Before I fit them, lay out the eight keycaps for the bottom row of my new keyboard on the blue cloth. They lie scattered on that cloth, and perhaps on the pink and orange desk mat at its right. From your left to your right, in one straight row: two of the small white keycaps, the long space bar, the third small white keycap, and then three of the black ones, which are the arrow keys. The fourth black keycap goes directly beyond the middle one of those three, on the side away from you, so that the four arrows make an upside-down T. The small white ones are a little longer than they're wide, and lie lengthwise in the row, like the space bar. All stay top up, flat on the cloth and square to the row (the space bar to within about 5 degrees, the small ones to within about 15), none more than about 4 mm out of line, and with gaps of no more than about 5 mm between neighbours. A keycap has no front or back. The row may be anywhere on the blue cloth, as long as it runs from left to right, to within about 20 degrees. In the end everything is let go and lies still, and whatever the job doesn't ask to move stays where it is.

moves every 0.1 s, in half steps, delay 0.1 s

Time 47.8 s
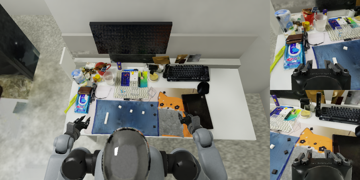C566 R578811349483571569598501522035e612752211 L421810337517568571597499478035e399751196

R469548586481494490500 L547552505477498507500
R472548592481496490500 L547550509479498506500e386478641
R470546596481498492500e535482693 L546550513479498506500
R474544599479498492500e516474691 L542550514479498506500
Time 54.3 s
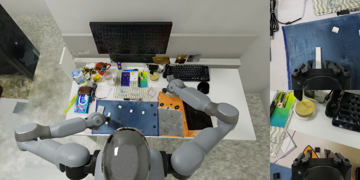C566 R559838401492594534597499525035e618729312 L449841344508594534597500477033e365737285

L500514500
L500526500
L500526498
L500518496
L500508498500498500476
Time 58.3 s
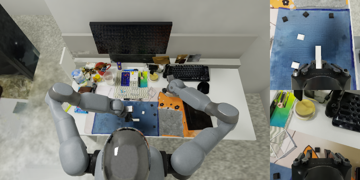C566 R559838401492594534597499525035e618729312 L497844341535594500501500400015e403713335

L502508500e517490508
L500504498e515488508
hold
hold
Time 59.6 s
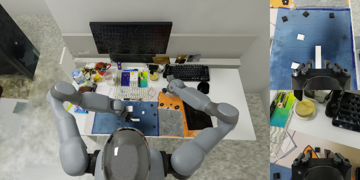C566 R559838401492594534597499525035e618729312 L497845341535594500501499400034e405711336

L504476502500490500500
L510482503500482500500e515476506
L519488508500468500500e519488510
L524490516500456502500
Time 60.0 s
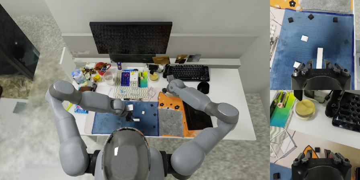C566 R559838401492594534597499525035e618729312 L499841343534594504512500401034e405709336

L530494515500440500500
L538494516500432498500
L542496518498428498500e533550511
L547494523500426498500e550552515
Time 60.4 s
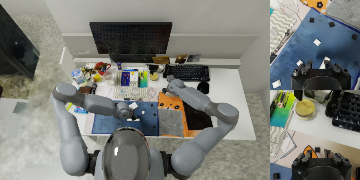C566 R559838401492594534597499525035e618729312 L504839348528594519555500417034e408717337

L545498527502426500500
L541504524500428498500
L539504522500438498500
L531506523500444500500e546570493
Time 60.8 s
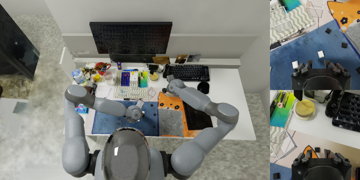C566 R559838401492594534597499525035e618729312 L513839353515594531590500456034e419728339

L524510516500460500500e533558490
L517514508498474498500
L507508505500488498500
L502502502
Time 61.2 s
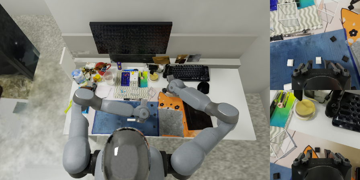C566 R559838401492594534597499525035e618729312 L517841356507594534598500479034e426737338

hold
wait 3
L502514498
L502526498
L498526498
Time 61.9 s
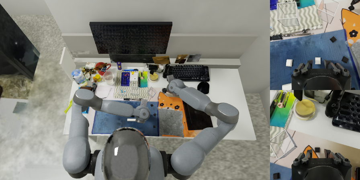C566 R559838401492594534597499525035e618729312 L517842356507594534598499480034e426738338

L498516500
L500508502500500500476
L502504500498500500476
L500502500498500500482
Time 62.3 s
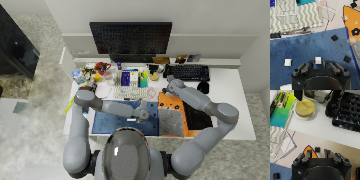C566 R559838401492594534597499525035e618729312 L517845356507594534598500480022e427740337

L502500500500500500494
L500500500500500500495
L500500500500500500495
L500488500500500500504
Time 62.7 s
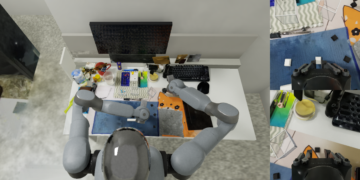C566 R559838401492594534597499525035e618729312 L517845356507594534598499480015e427740338

L500476500
L500474498500508500500
L499482494500518500500
L497490486500536500500
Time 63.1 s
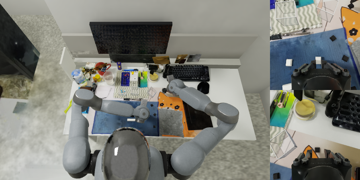C566 R559838401492594534597499525035e618729312 L517842355508594533597499477015e425738338

L496492480502548500500e459484496
L491492475502560502500e451480493
L494494466498570500500
L492494467498576500500
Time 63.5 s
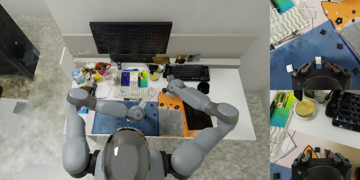C566 R559838401492594534597499525035e618729312 L516840351521594528581500442015e418733337

L487494471500578502500
L486498467500576502500
L487498471500572500500e507424513
L487502475500562502500e524420518
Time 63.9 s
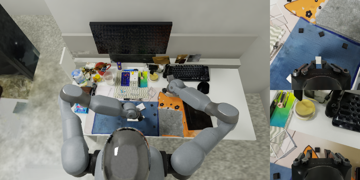C566 R559838401492594534597499525035e618729312 L515840344533594512537499407015e413722338

L489502487502554502500
L493506491502538502500
L492508497502524502500e535456510
L496516500500512500500e535468510
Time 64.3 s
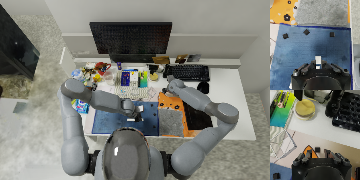C566 R559838401492594534597499525035e618729312 L514840340534594501504500400015e418711341

L491524511
L491518509
L498508502
hold
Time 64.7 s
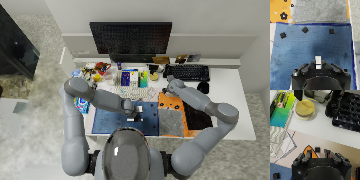C566 R559838401492594534597499525035e618730312 L513844341534594500501500400015e422709342

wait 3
R500512498 L498504500
R498524498 L496508502
R498530496 L494508503
R500528496e488482519 L496504502e512488503
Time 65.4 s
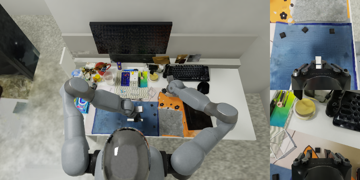C566 R559840401491594534597500525035e618730313 L512844341534594500500500400015e422709342

R502520498e488470523 Le517484504
R506512501 L500498504
R504504502500500500475 L498498504502500500519
R502502500500500500475 L500498504500500500519
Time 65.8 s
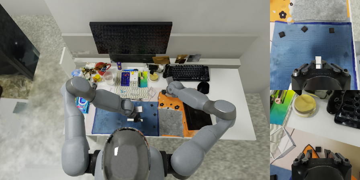C566 R558844400491594534597500526032e616727316 L512845341534594500500499400017e424708342

R502500500500500500482 L500498502500500500515
R502500502500500500495 L500498502500500500505
R502500502
hold
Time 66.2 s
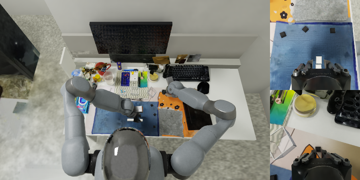C566 R558844400491594534597500526014e616727316 L512845341534594500500500400034e424707342

hold
R502490500500500500506 L500490498
R502478500 L500478498
R493476489500494500500e503460508 L496478502500494500500
R482478480500488500500e501454510 L495484507500486500500
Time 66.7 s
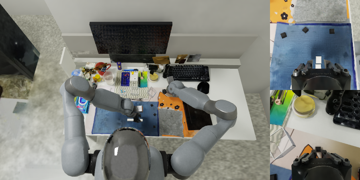C566 R559842400491594534597500526014e617725315 L512842341534594500501500400034e423706342

R469482455500472498500 L485490512500474500500
R457484438500462500500 L482490516500464500500e477498494
R445490413498452502500 L476492517500452500500e473502493
R437490404498444500500e508458495 L472492521500446500500
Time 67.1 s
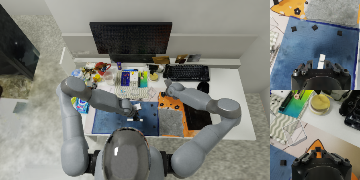C566 R552838391484593532589499546014e618718315 L509840345533594508523500403034e418706341

R430492391498438500500e498452504 L468494523500440500500
R426490391498434500500 L468496523500438498500
R423496383498434500500 L470498523500436498500
R421496386498434500500 L469500525500436500500
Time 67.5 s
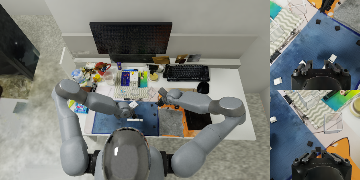C566 R540837371473594522560499580014e619711315 L502839351527594522563500423034e411710339

R426500389498436500500 L472500525500440500500
R429500399498440502500 L472502525500442498500e481550488
R440506410498448500500e456474541 L474506523500450498500e483550488
R448508423498456500500e452478541 L478508520498456500500
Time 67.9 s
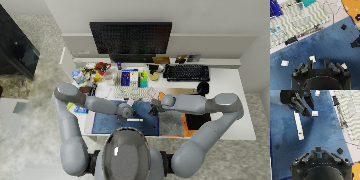C566 R526837351466594508521499598014e614707320 L496839356515594531590500456034e408718337

R464510446500468500500 L486508516500470500500
R478514462500480500500 L491510513500480500500
R486522481498490500500 L494510503500490500500
R487528491e474510521 L498502504
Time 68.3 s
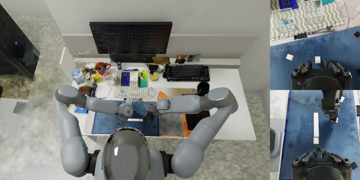C566 R520839342465594502502499600014e608705325 L493840358509594533597500474034e408722336

R496520502e481504514
R500508502
hold
hold
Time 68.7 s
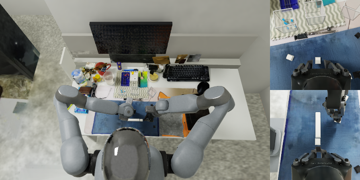C566 R519842341465594500500500600014e605706328 L493841359509594534597500476034e408723336

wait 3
R496506500 L500508500
R494512501 L500516500
R496508500 L500522500
L500520500
L500514500
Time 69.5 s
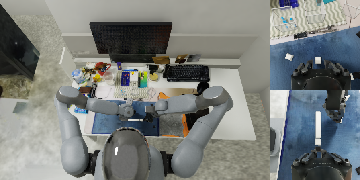C566 R518844341465594500500500600014e604707329 L493843359509594534597500475034e408725336

Re489488507 L500510502
R498498502502500500521e489488507 L502506502500500500476
R502500502502500498521 L500504500500500500476
R502500496500500500517 L500502500500500500482
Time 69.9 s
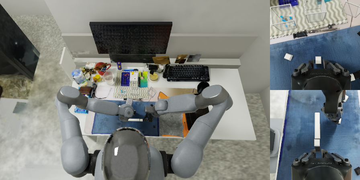C566 R518844342465594500500500600017e603706329 L493845359509594534597500475028e409726336

R498500496500500500505 L500502500500500500495
L500502500500500500495
L500502500500500500495
L500502500500500500505
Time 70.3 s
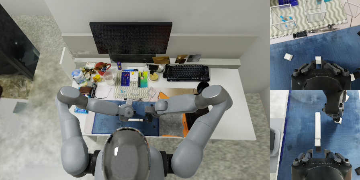C566 R518844341465594500500500600034e603706330 L493845359509594534597500475015e409725336

R502490500 L500488500
R500482500 L500476500
R509480505500508500500 L498474496500508500500
R517484510498518502500 L497480494500516500500e475488491
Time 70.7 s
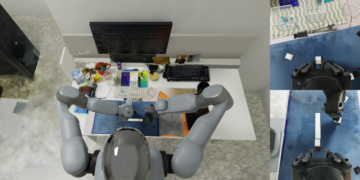C566 R518842341466594501501499600034e604705329 L493843358509594533597500475015e408724336

R532486521500534502500 L488486483500534500500e462484484
R545486527500546500500e548500461 L487488475500546498500
R553490527500554500500e551504454 L476490466500558500500
R558492530500558500500 L476490464500568500500
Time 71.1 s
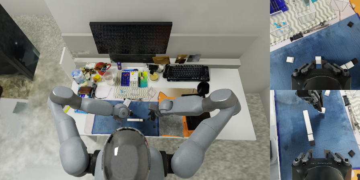C566 R525839346467594510528500596034e611705322 L491840355518594530586500449015e401719333

R555498526500556500500 L472492461498572502500
R549500527500552500500 L470494461500574502500e468450481
R534504516500538500500 L470496463500572502500e481450488
R524508514500526502500 L468498463498568502500
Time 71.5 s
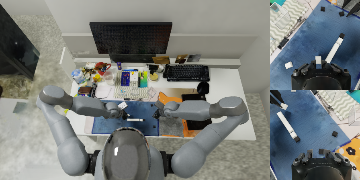C566 R535839351472594521559500581034e619707314 L487839348530594519554500416015e394711330

R509506505500512502500e495490507 L473500475500560502500
R504502504e487482513 L476502480502552500500
R505500506 L484504486500536500500
R502500504 L489506493500524502500e524476514
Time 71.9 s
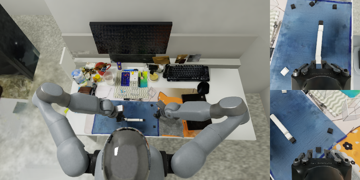C566 R538840352474594524568500574034e620707314 L481840340535594502508499400015e395702330

L500516504502512500500e526492515
L503524510
Re491488511 L501518508
Re491488509 L502506504
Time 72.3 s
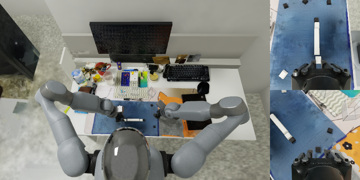C566 R538840352474594524568500574034e619706314 L481843340535594499500499400015e398701332

L502498504
hold
L502498504
L502498504
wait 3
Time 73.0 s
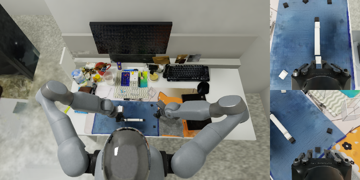C566 R538840353474594524568500574034e618705315 L481844340535594500500500400015e399701332

hold
R500508500 L502504502
R500516498 L504510504
R500522496 L504508504
R502522498 L502504500
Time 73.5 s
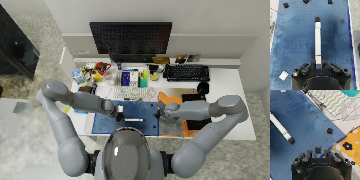C566 R538841353474594524568500574034e618706316 L482844341535594500500500400015e399702333

R502516500
R502510500
R500506500500500500476 L500502498498500500520
R500502500500500500476 L500502498498500500520e508494503
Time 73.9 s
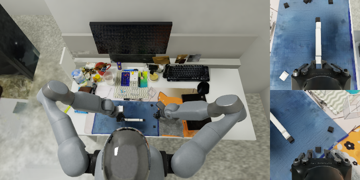C566 R538844353474594524568500573031e617707317 L482845341535594500500500400017e400702333

R500502498500500500483 L500500500500500500515
R500500498500500500495
hold
hold
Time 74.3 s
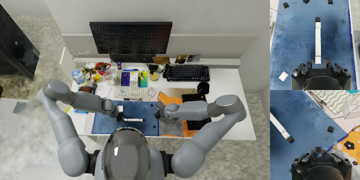C566 R538844353474594524568500573014e617707317 L482845341535594500500500400033e400702333

R500500500500500500506
R500490500 L498490498
R500480500 L500478498
R491476493500486500500 L495476511500506500500
R480480484500472500500 L492480521500514500500
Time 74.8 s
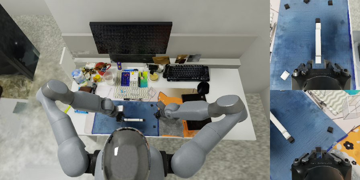C566 R538842352474594523566500575014e617706317 L482842341535594499499500400033e400699333

R469486471500452500500 L481486546500526502500
R458488462500436498500 L473488563500536502500
R456492460500432498500 L465492586504542500500
R454494465500432500500 L460496593504546500500e523502512
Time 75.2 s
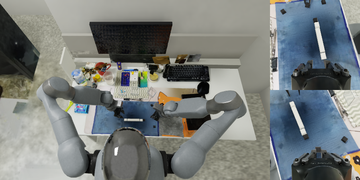C566 R530839345467594512535500594014e613701321 L479839348534594491477499403033e404695334

R469502473500448498500 L461502589502544502500e526516515
R478508484502462498500 L469504584502538502500
R487518495500482500500 L479510563502528500500
R492528505e491526511 L483516548502518500500
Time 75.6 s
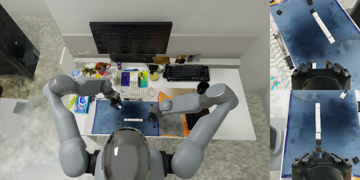C566 R524840340465594501501500600014e604698328 L472839363529594481448499414033e409697337

R498520504e500522504 L490514521500510502500
R498506502 L495506509
R500500504 Le494504499
hold
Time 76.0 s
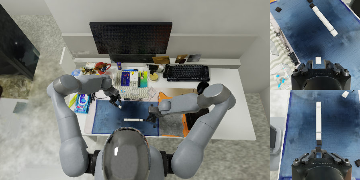C566 R523843340465594500500500600014e603701329 L470841368528594480443499418033e412699338

hold
hold
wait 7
R496504502
R492510505
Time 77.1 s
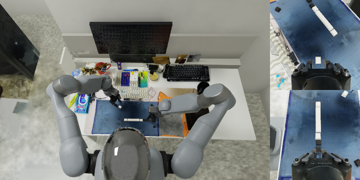C566 R523843341465594500501500600014e603701329 L470841368528594480443499418033e412699338

R494508503
hold
hold
hold
